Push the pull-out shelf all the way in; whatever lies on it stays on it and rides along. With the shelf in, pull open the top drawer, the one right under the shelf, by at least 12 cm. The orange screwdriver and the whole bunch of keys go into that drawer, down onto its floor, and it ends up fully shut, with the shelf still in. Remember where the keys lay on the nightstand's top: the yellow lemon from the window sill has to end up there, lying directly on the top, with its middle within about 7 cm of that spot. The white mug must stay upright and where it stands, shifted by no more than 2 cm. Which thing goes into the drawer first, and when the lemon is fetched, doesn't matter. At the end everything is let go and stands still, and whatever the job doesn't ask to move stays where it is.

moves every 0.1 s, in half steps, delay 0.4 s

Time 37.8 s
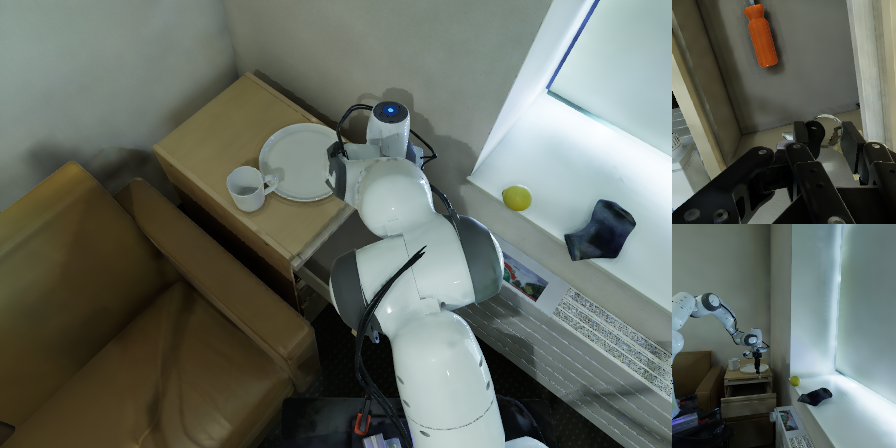C563 R531772405499600500439499579030e526644306

R509664492500480494490
R504662501500484494490
R503654509501488496490
R503628514500492497490
R503606517
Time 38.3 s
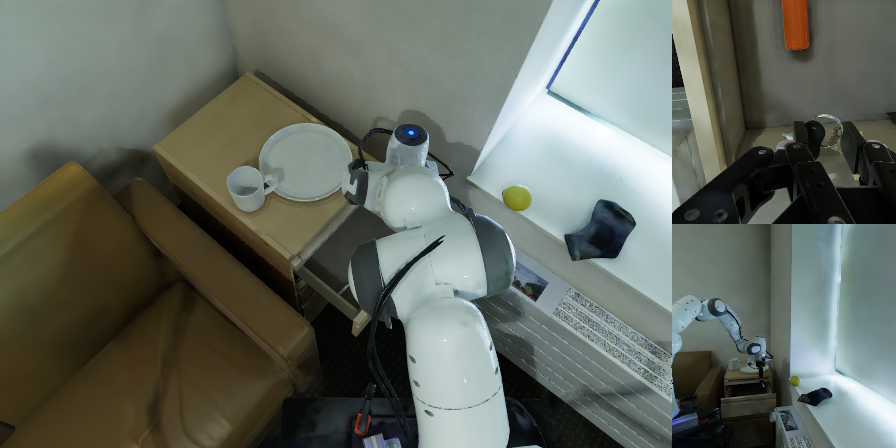C563 R537793402498600499428499569030e531653312

R504582518
R503566520
R503548517
R501536516
R501520513
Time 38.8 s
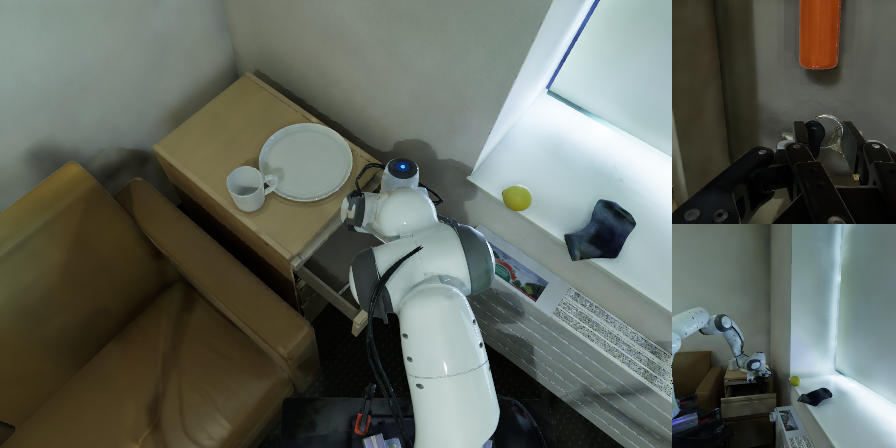C563 R538819401499600499425500566030e532672317

R500506511
R501498507501498499530
R501498501500498497530
R503498500500498497530
R501496501500498497523
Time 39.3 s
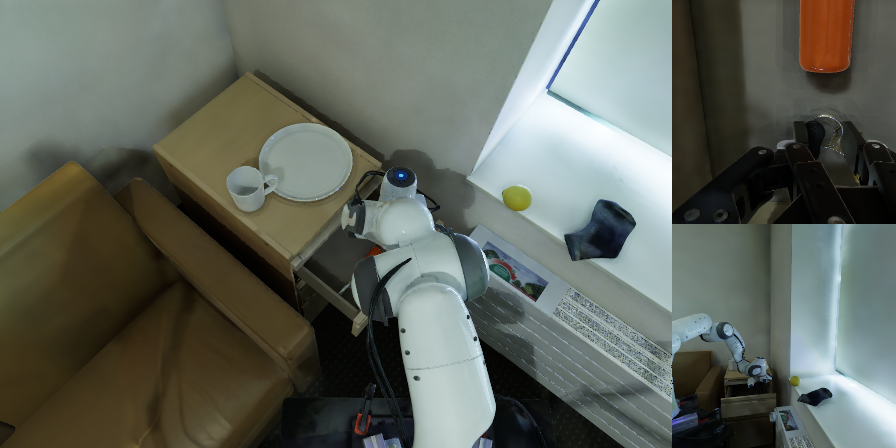C563 R538827402499600500425499566030e533681318

R501494501500498497513
R501494501
R501494499
R501496499
R501496499
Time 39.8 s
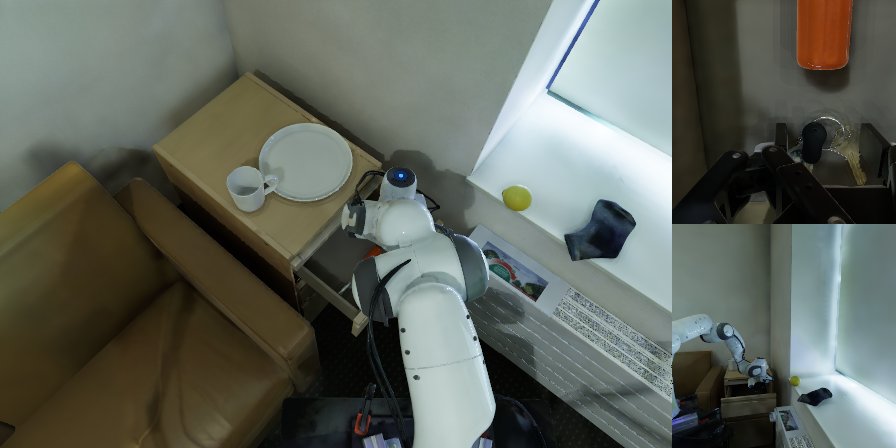C563 R538827403499600500424499565061e533682318

R501496499
R501496499
R501496499
R501496499
R500496497
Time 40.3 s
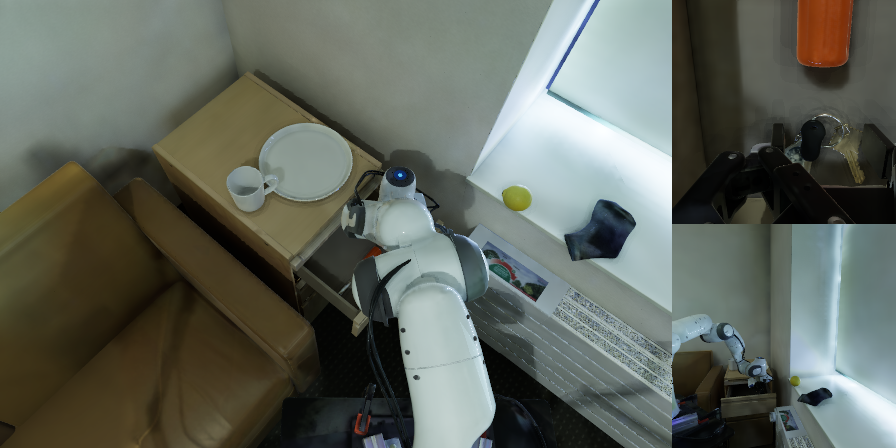C563 R538827403500600500424500565060e533682318

R500496497
R500496497
R501496499
R501496499
R501498496
R501498496
R500500494
R500500494
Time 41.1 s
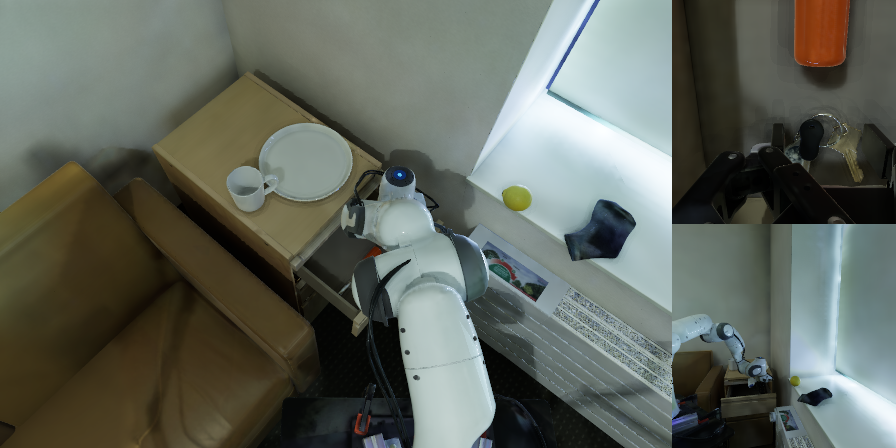C563 R538827403500600500424500565060e533682318

R500500494
R501500496
hold
hold
hold
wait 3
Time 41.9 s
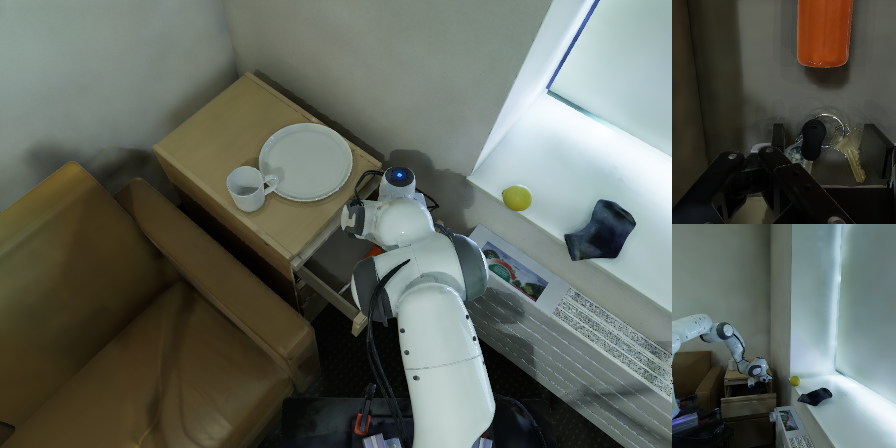C563 R538827403500600500424500565060e533680318

R500478500
R500456500
R499414499501500501460
R500380494500500503460
R502350484498502507460
R505332473496504510460
R512342455496506515463
R517360442497508520472
R527402424498514527482
R530436410499518534492
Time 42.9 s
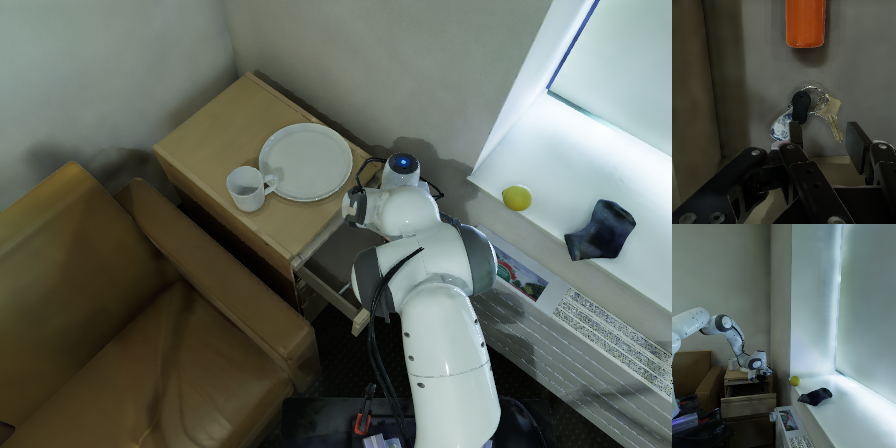C563 R538808405499600502426498567028e534666316

R543466389502528542500
R557482378508536548500
R569490370512540550500
R576488368512542550500
R570488385512538544500
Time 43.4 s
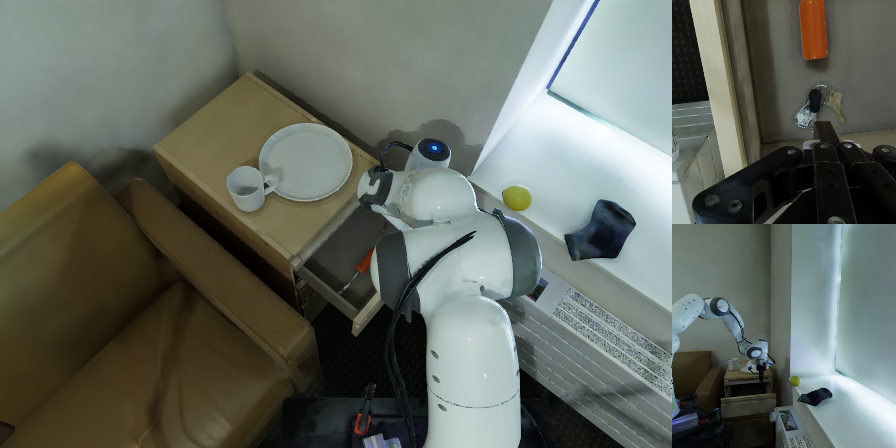C563 R544790393485599500435490575000e544645309

R560488406512534538500
R536506440512528527500
R518524466511522520500
R493552498510514513500
R478578524507508507500
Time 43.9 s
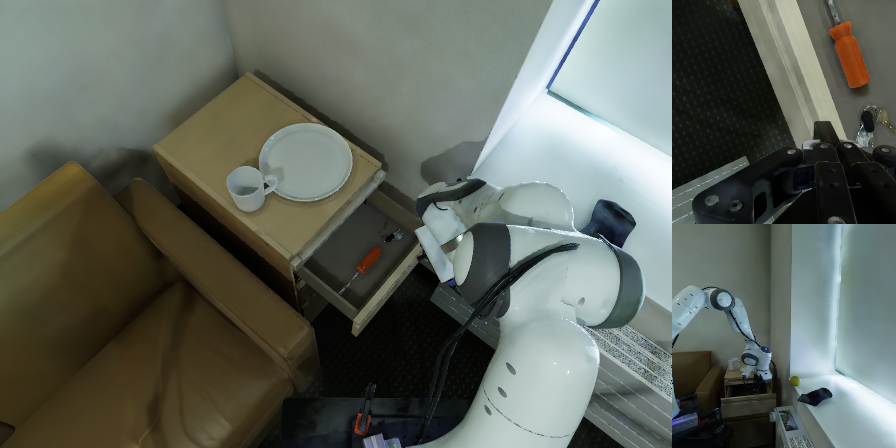C563 R557791367457590510462472588000e566637302

R468582545506504503500
R465576562507504502500
R465556576508504500500
R463538583508506500500
R460524586507506499500
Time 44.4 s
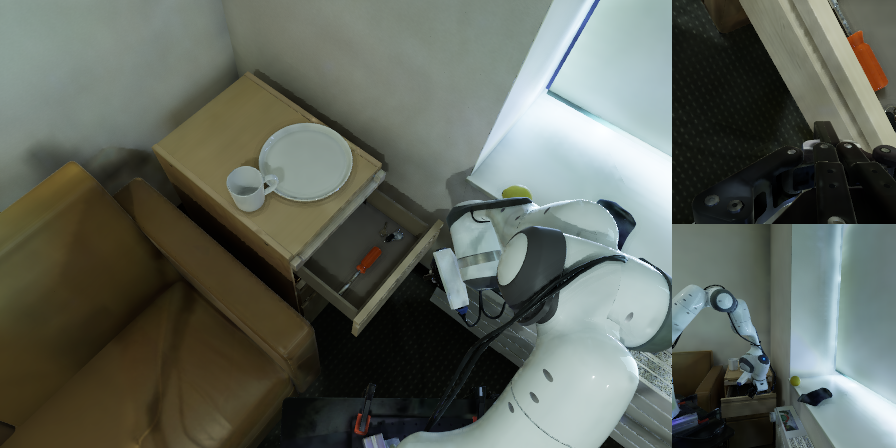C563 R556797359450585515472468590000e576639300

R459518587507508499500
R442516598506508497500
R425516609504508499500
R403516627506508500500
R390516640506508500500
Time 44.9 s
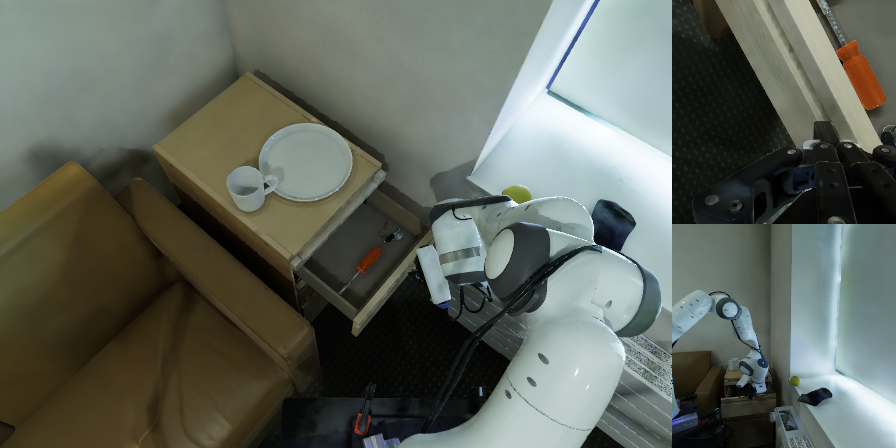C563 R548802367449585515470467590000e574646305

R387516642506508500500
R389516641504506501500
R402516631504506501500
R413518620504506501500
R435518602503506503500
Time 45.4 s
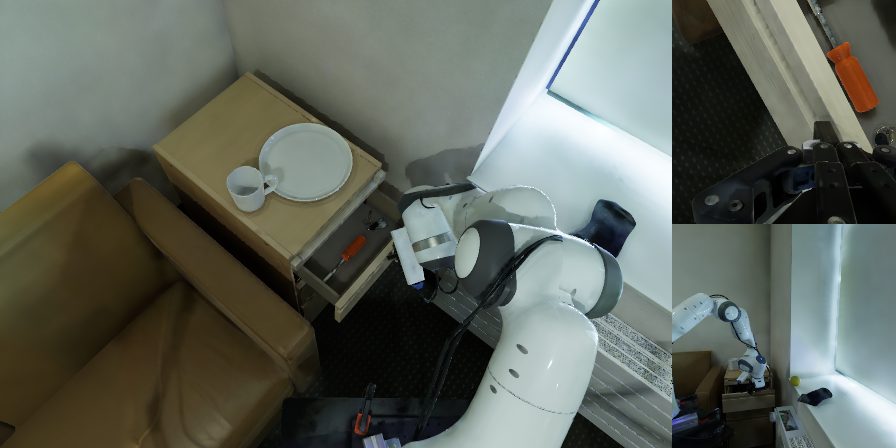C563 R531801380450585516471467590000e564650310

R453518587503506503500
R473518570504506504500
R486518558504506504500
R494518551501504504500
R494516548501504504500
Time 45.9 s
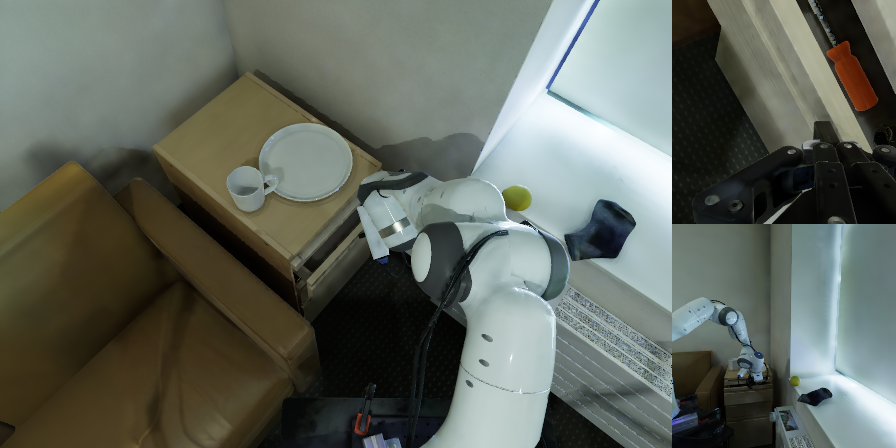C563 R515801394452586516471467590000e553655314

R491514545
R487514546503504503500
R485512545
R485512545
R485512545
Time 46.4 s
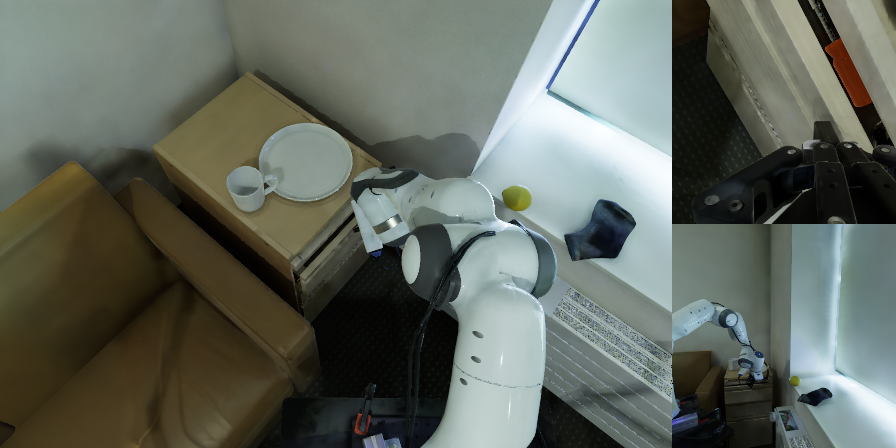C563 R513802398451586517472466590000e550658315

R485512545
R485512545
R485512545
R485512545
R485510545
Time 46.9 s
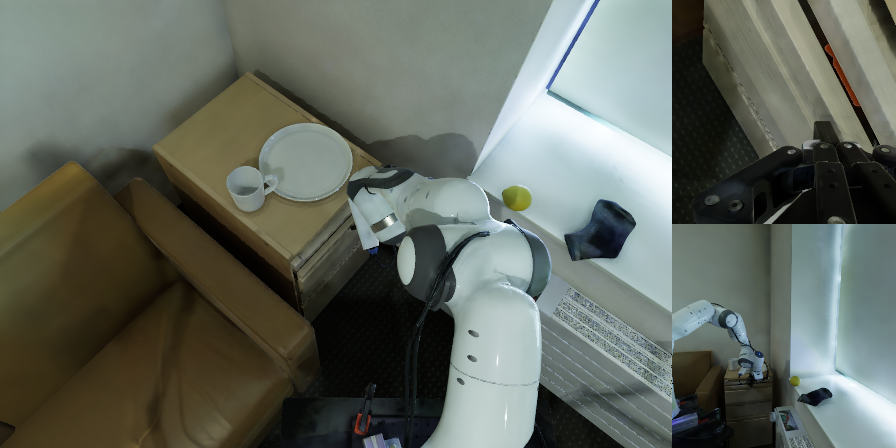C563 R511802400452586517472466590000e549659316

R489510541
R492510538
R497510537
R498510535
R498510535
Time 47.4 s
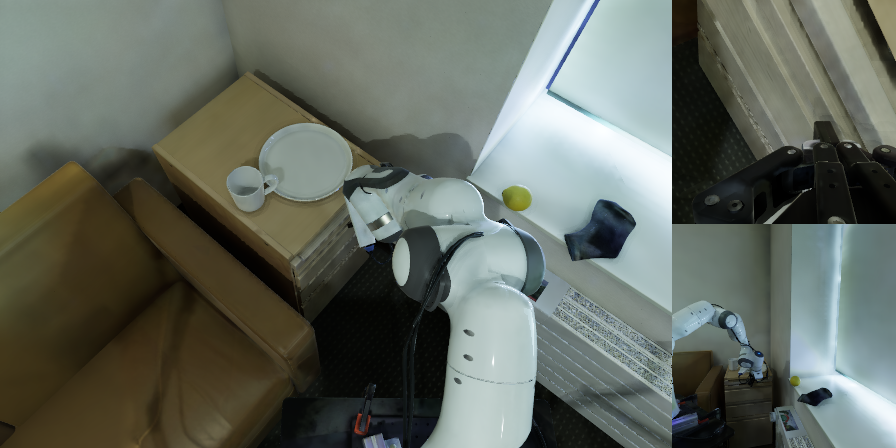C563 R509802401452586517472466590000e547660316

R498510532
R498506530
R497500525
R497494520
R494488517
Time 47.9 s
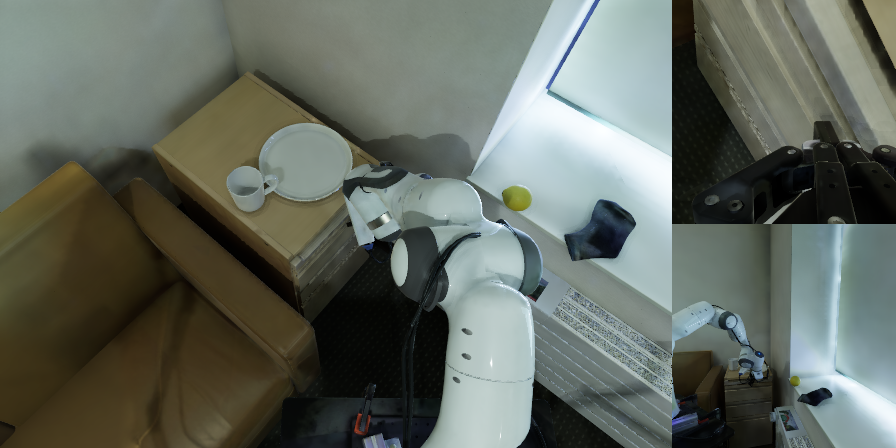C563 R509803403451585517473466590000e547661316

R493488515
R493486515
R493486515
R507480502
R523474489
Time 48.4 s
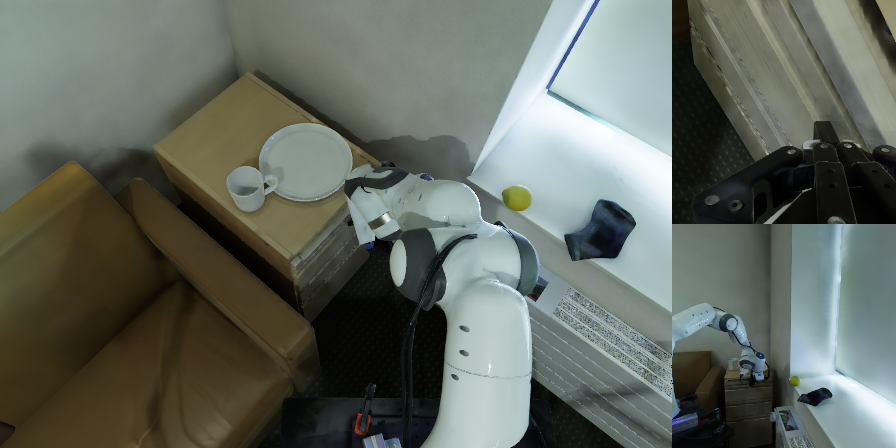C563 R509805404451585517473466590000e547663317

R551454473500504500540
R579434455499506499540
R601404444492512491540
R616380435485516487540
R623356431479522481540
R624342427475524480540
R627340424472528477540
R629342420472528477539
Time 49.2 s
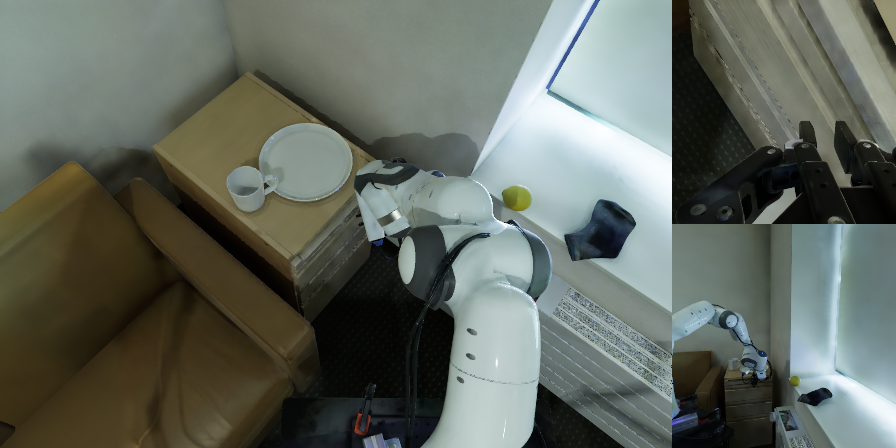C563 R518799405453586519476467591026e549658315

R637356423472530477530
R643368429473530478521
R654386440476528478512
R661402450478528480500
R665422463482526481500
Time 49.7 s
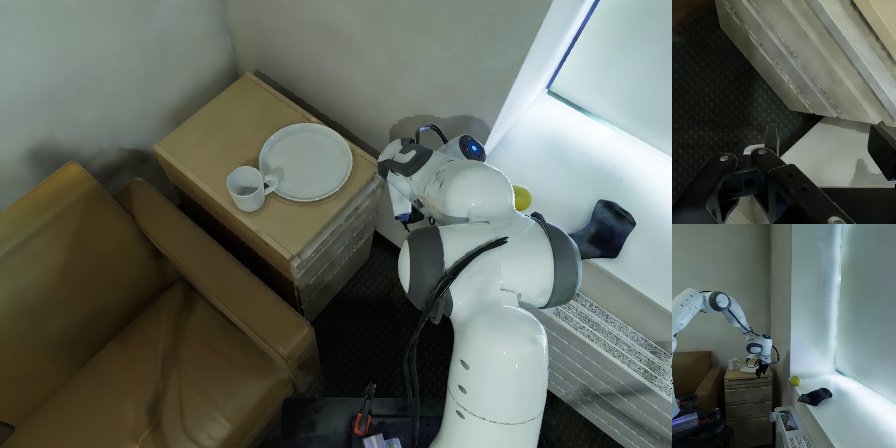C563 R543771402469594513489483598076e547637305

R669434479485524481500
R670452494486520483500
R671466504489518483500
R665484513490516484500
R658500517492514486500
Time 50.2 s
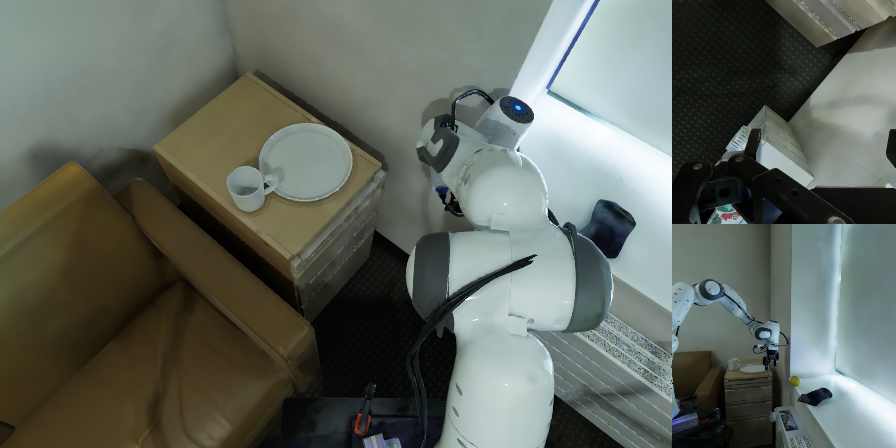C563 R573752399486599506504495600088e549629299

R636508516493512490500
R617512515493510493500
R589510509494506494500
R569508505494504497500
R545508498
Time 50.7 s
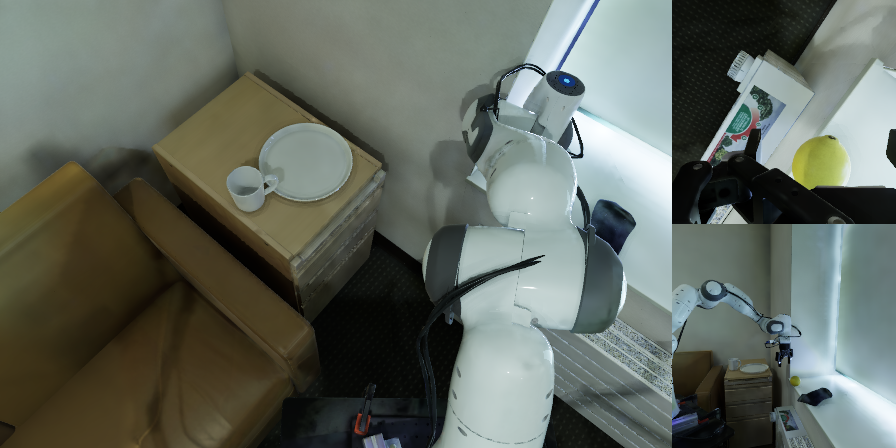C563 R599745402496600503514498599088e553632301

R528506492
R520506486
R517506483
R516506482
R516506479
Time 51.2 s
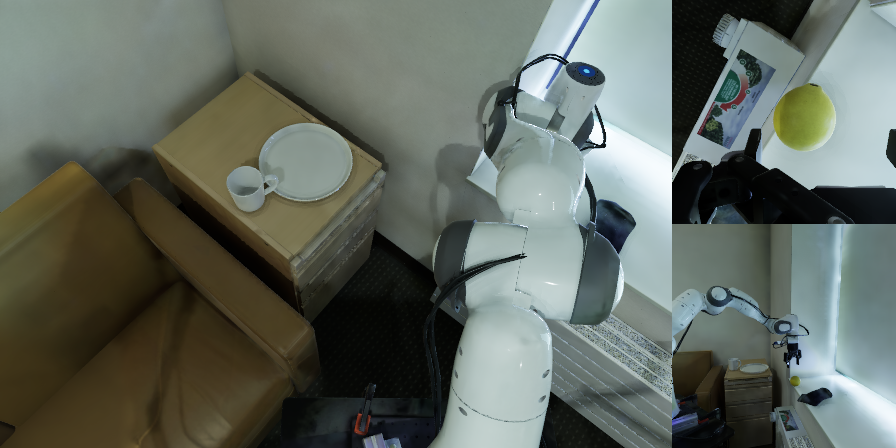C563 R612746406501600501517499599088e558639306

R514504483
R509502486
R502502493
R494502497
R492500500
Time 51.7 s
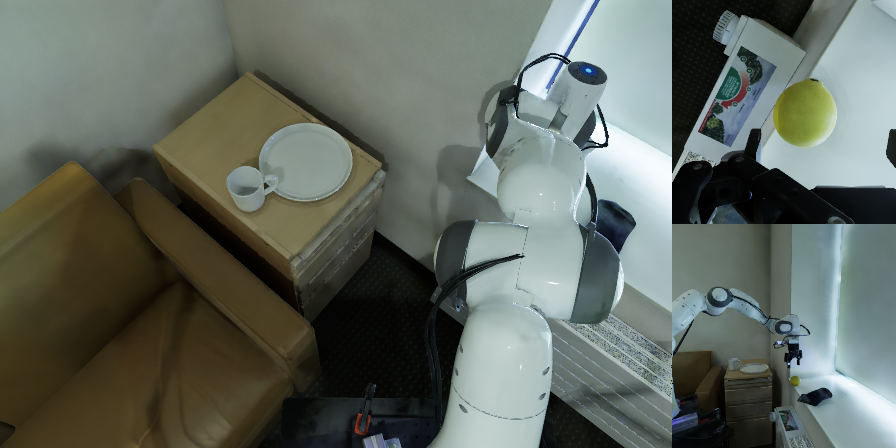C563 R613747405501600500518500598088e558640306

R492500500
R496500499
hold
hold
hold
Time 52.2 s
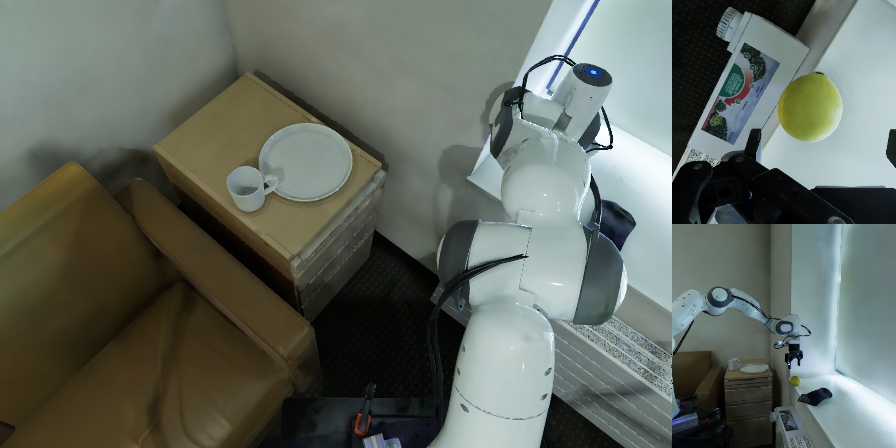C563 R614747404500600499518501598088e559640306

hold
hold
hold
R497498500
R499496499
R499496499
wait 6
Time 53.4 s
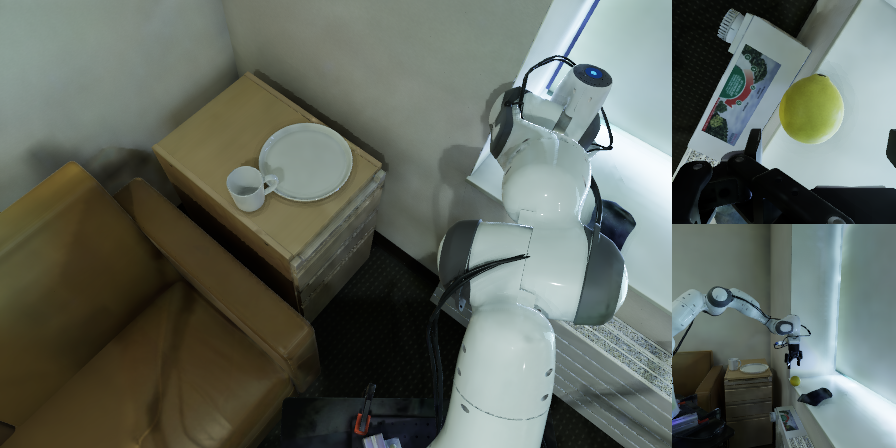C563 R614747404500600499517501598088e559639306

hold
R507522502
R513542502
R518564502
R524582505
R521588507
R517588512
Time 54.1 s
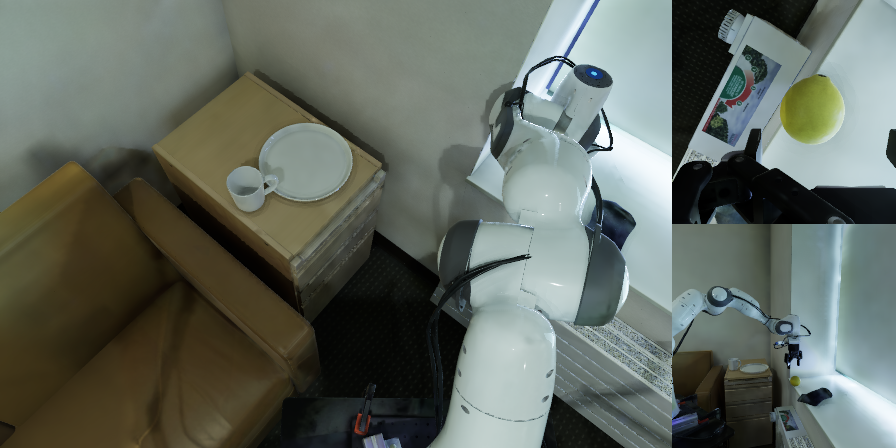C563 R614748403499600500517500598088e560640306

R511584514
R508580517
R507568518
R508560520
R508542520
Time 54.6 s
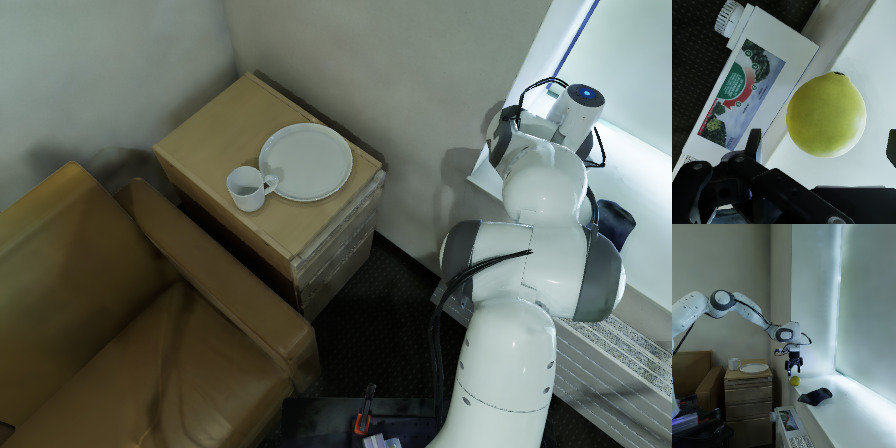C563 R616760401500600499517501599088e561644308

R508528523
R508518523
R508512523
R510512521503502500460
R508514520503502500460
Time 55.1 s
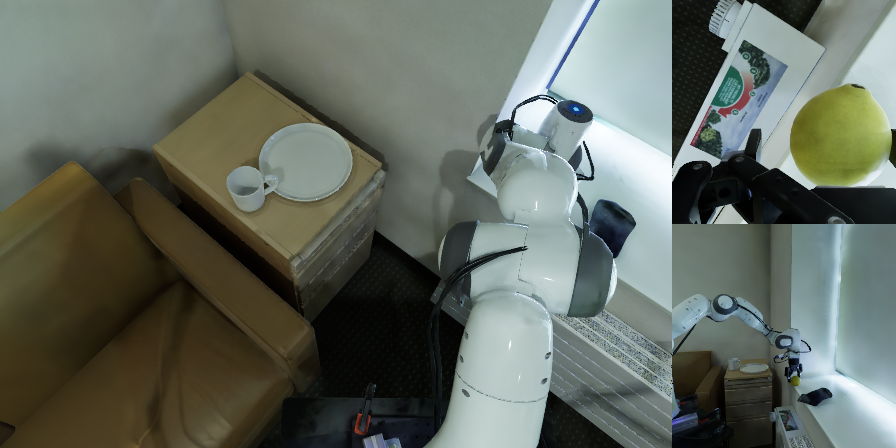C563 R616769401500600498517501599088e562648310

R508514517503500500460
R507510513500500500460
R506508506500500500460
R503508503499500499460
R501508501499500499460
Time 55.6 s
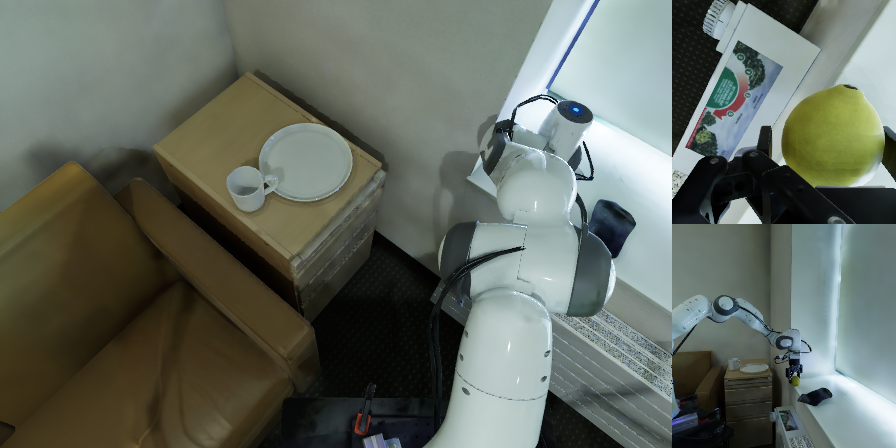C563 R616770403500600500518500598066e562650311

R501506501499500499460
R500506500
R500506500
R500506500
R500506500
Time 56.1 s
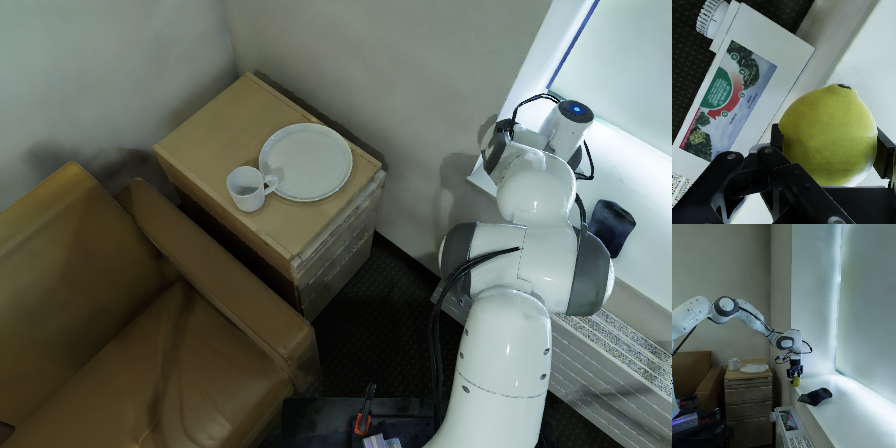C563 R617770404500600501518499598061e562650311

R500506500
R501506499
R501506499
R501506499
R500506500
R501506499
R501506499
R501506499
R500484500
R500464500
R487438496
R475416488
R444412476
R417416463
R375434443494502500490
R346452427493504501490
R325462419494504500490
R317468418
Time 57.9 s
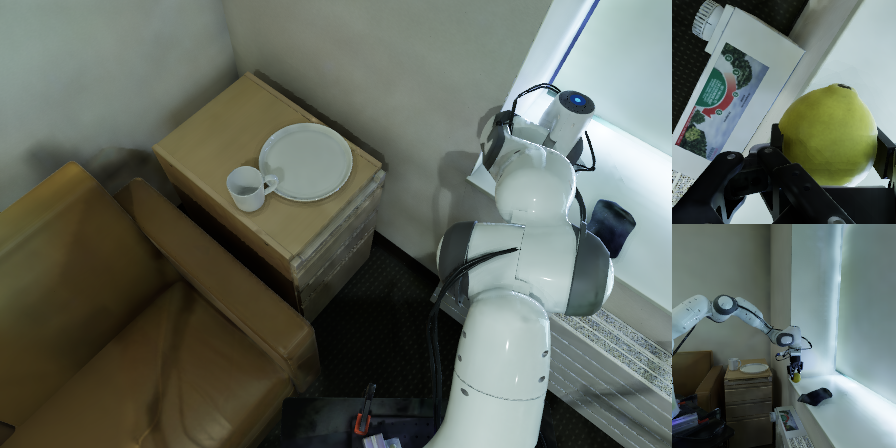C563 R613762407500600503516497599061e559647310

R317470421
R320470423
R322472431
R323474438
R324476448
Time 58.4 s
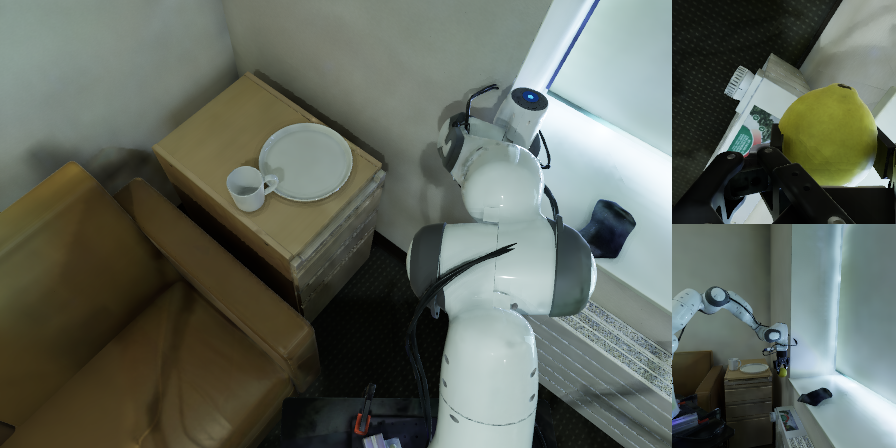C563 R582760401498600500516500599061e547636304

R324480456
R325482463
R327484467
R328486472
R331486475
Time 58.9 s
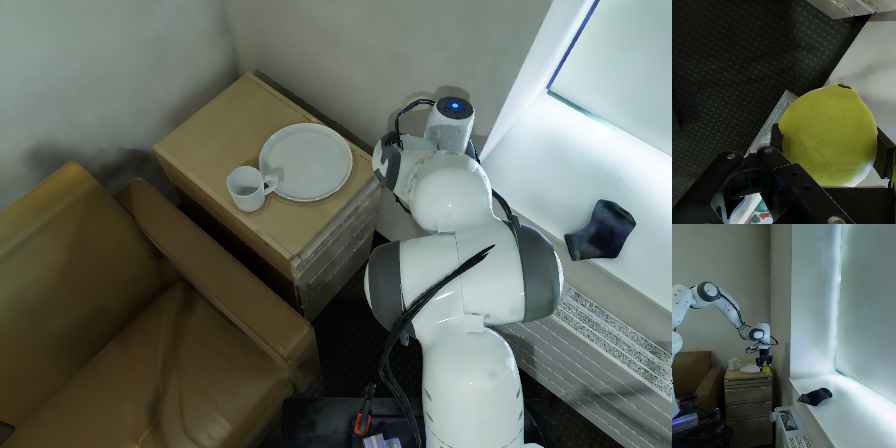C563 R547760396499600499516501599061e533630298

R332488482
R332490490
R335498496501504496490
R336504497500504494490
R353516500499502493490
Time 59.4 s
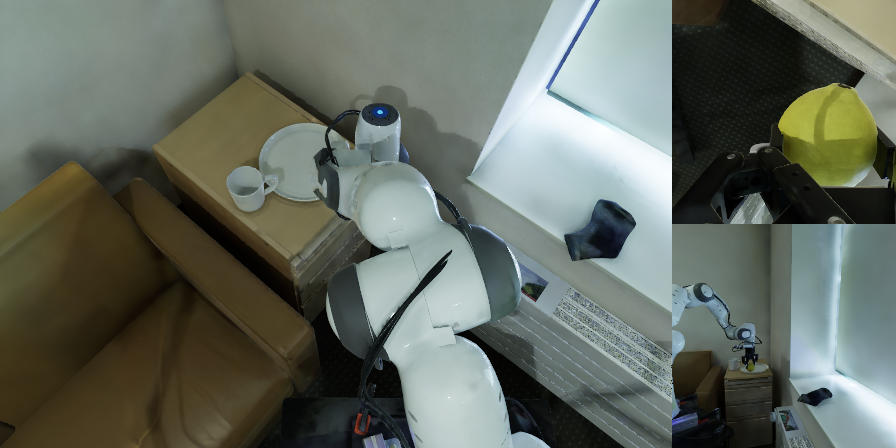C563 R512760393498600499516501599061e522631295

R370524504499502493490
R405538508499502493490
R435550510499504493490
R463554511497504494490
R477552511497504494490
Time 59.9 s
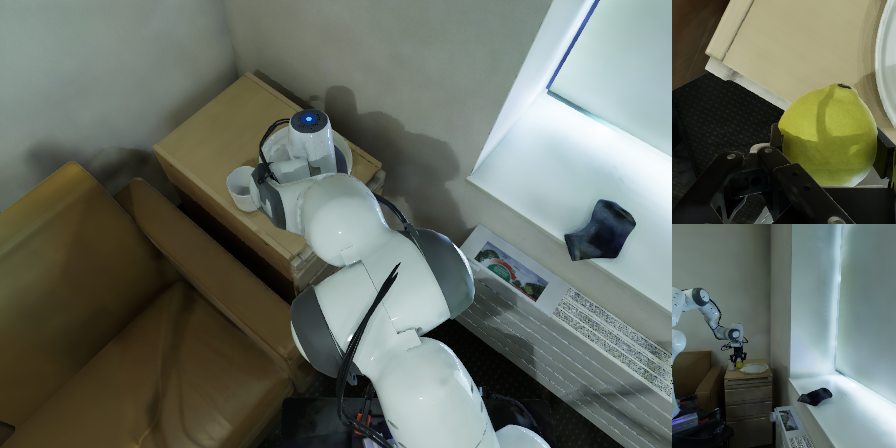C563 R480763392497600501516500599061e511636294

R486540508
R489528505
R491518506
R493512504
R494504503
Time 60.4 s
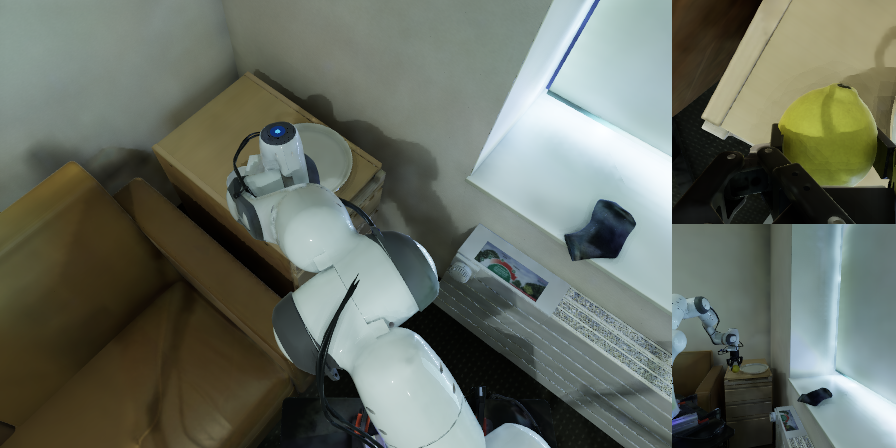C563 R471775393500600500516500599061e505646298

R496500501
R496500499
R496500499
R496500499
R496500499
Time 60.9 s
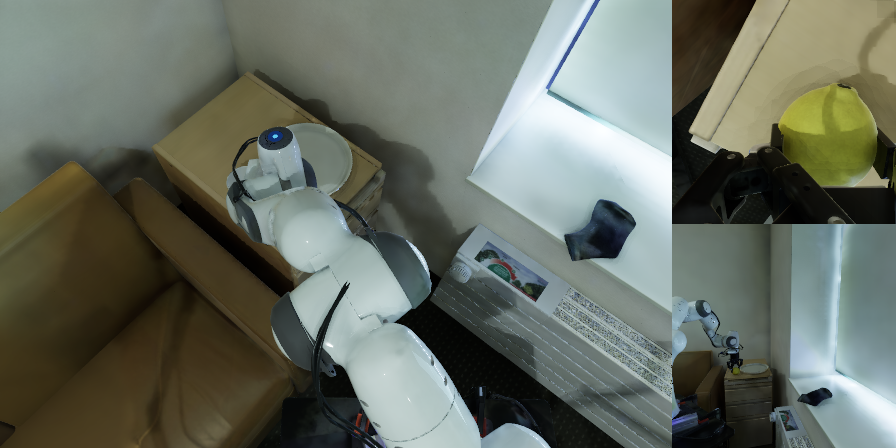C563 R470778394500600500516500599061e504650299

R496500499
hold
hold
hold
hold
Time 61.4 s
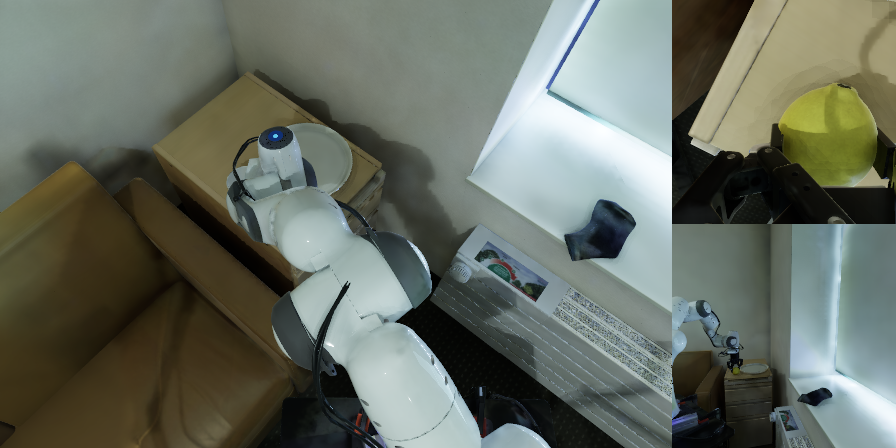C563 R470778394500600500518500598061e505650299

hold
hold
hold
R500500497500500500528
R500500497500500500528
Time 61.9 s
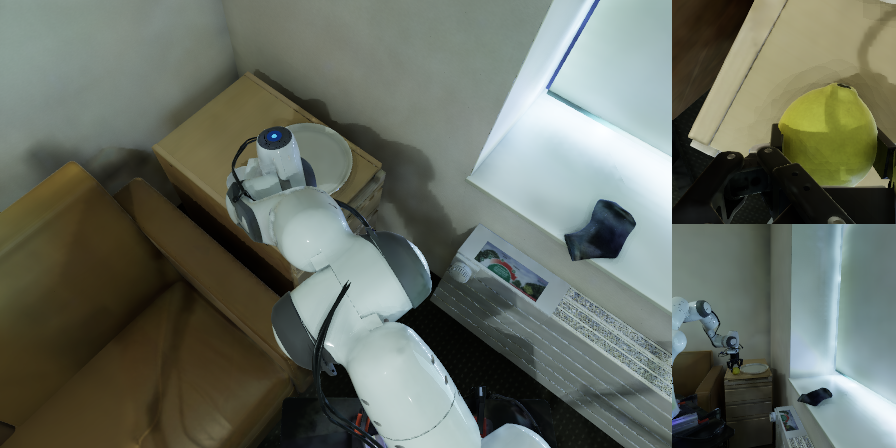C563 R470778394500600500518500598061e505650299

R501500496500500500528
R503498497500500500521
R507494504500500500512
R508492506
R507492504
R506492503
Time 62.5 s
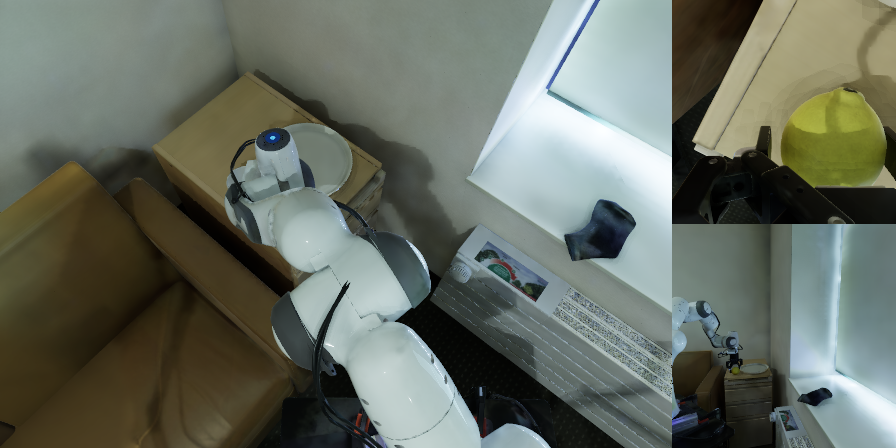C563 R469779393500600499517501598086e504651300

R506494500
R503494497
R503494497
R503494497
R501494496
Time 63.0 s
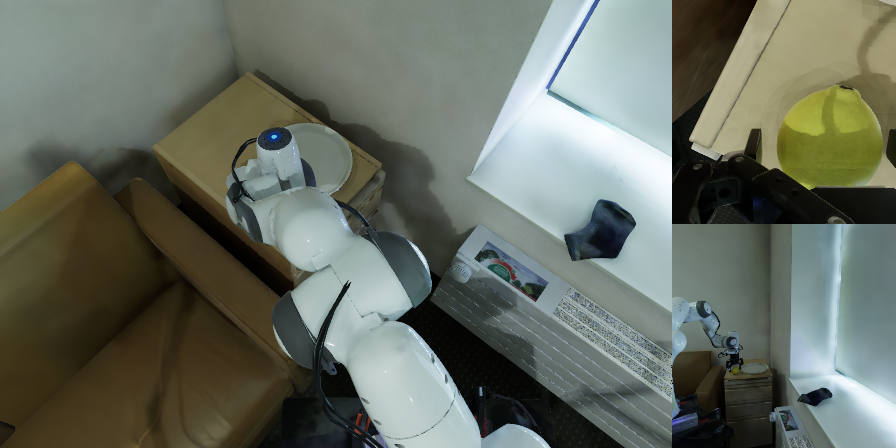C563 R470779394500600500518500598088e505651300

R501476496
R500456494
R500420494
R502392493
R517380486
R531378478
R561396466
R583414456
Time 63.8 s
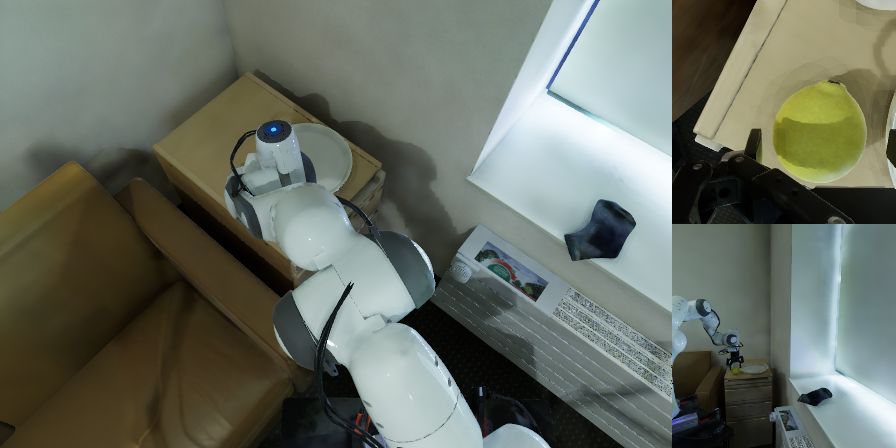C563 R469771396500600500518500598088e506646298

R591436451
R587452449
R567466454
R550476463
R530488474
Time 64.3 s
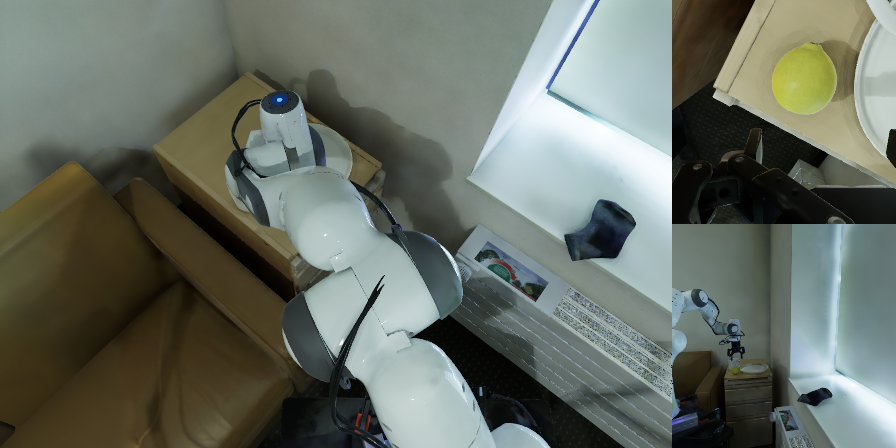C563 R478751394500600500518500598088e511634292

R516496482
R507502490
R503504494
hold
hold
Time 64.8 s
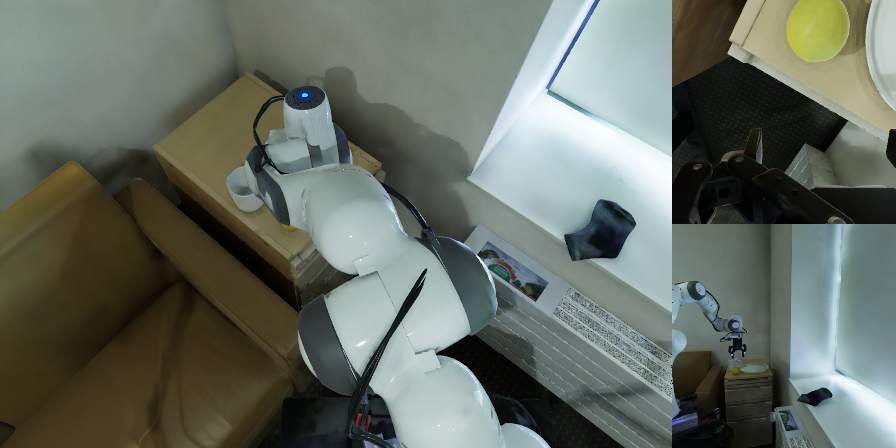C563 R488745389500600498518502598088e516626288

R496498501
R496498501
hold
hold
hold
